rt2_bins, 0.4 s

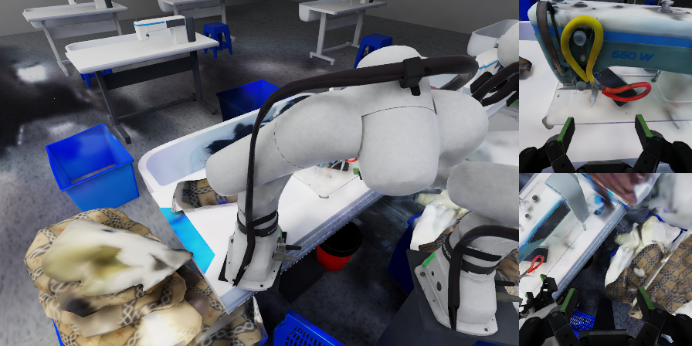R 348 -335 377, 45 0 -89, 0 -100 0, 86. L 332 -39 113, 62 62 -47, 74 -66 10, 86. Camera -525 168 739, 75 15 -64, 20 -98 0

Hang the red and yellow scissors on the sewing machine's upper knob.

0 128 128 128 128 128 128 0 128 128 128 128 128 128 0
